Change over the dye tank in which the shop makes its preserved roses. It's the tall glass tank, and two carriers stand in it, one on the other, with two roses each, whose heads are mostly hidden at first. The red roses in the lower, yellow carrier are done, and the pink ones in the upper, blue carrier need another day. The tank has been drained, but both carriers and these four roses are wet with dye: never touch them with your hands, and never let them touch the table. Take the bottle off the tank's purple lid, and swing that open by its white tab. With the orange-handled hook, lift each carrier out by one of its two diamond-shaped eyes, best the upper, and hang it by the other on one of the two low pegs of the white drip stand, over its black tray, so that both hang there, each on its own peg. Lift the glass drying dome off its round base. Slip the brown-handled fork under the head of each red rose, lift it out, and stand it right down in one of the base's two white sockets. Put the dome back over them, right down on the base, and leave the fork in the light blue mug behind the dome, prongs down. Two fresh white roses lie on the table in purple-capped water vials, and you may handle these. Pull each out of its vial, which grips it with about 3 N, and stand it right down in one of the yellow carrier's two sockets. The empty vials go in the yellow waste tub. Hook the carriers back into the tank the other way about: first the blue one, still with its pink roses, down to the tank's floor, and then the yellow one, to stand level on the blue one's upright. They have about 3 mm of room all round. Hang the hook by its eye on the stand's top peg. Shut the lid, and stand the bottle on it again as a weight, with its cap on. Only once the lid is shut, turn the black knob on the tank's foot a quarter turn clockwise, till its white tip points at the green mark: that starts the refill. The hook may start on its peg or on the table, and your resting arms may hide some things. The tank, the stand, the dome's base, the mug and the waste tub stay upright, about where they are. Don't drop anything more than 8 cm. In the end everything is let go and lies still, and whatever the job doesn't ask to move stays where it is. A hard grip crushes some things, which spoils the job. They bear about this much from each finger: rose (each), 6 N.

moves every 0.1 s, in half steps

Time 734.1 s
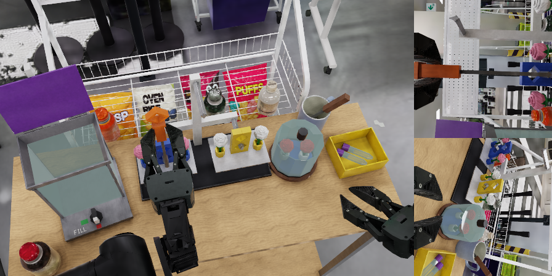C561 R574712333450549571582500557026e633703217 L475679356480510597402502479020e413676253

L492500527
L491498533
L488496536
L490496537
L493496525
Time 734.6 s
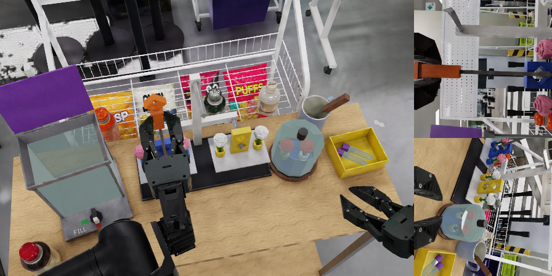C561 R574712333450549571582500557026e633703217 L474679364480510597402502479020e414675255

L494484511
L497470505
L497458504
L500460500
L500474500
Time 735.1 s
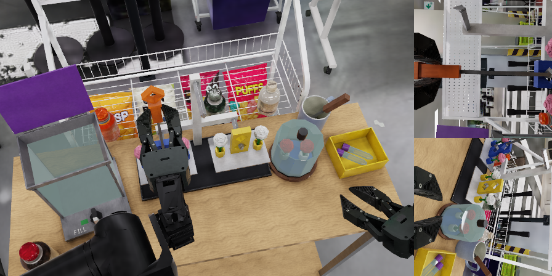C561 R574712333450549571582500557026e633703217 L474674365479511597402502479020e414673256

L500480502
L500488502
L500488502
L498490502
L498494500
